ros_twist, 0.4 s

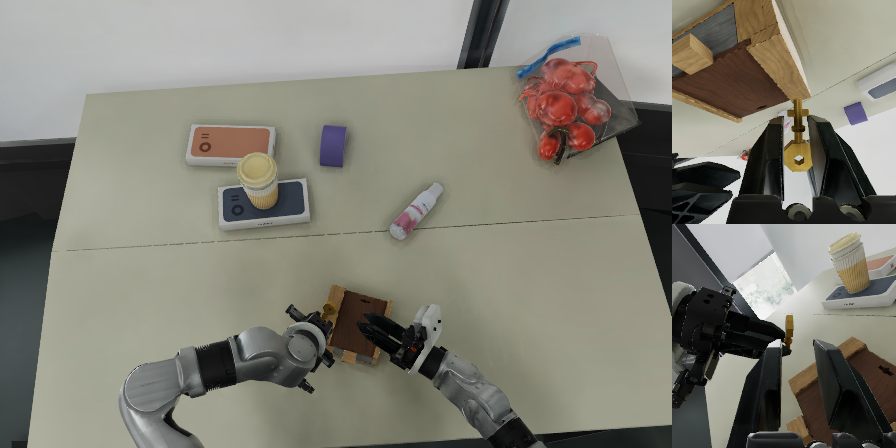R 308 -33 148, 52 85 5, 74 -42 -52, 20. L 315 41 121, 57 -21 -79, 57 80 20, 14. Camera 48 -8 1058, 43 3 -90, 3 -100 -2

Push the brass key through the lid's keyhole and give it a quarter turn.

right_twist: {linear: {x: 0.000, y: 0.000, z: 0.000}, angular: {x: 0.00, y: 0.00, z: 0.00}}
right_gripper: {position: 0.019}
left_twist: {linear: {x: -0.002, y: -0.025, z: 0.006}, angular: {x: 0.19, y: -0.09, z: -0.18}}
left_gripper: {position: 0.000}
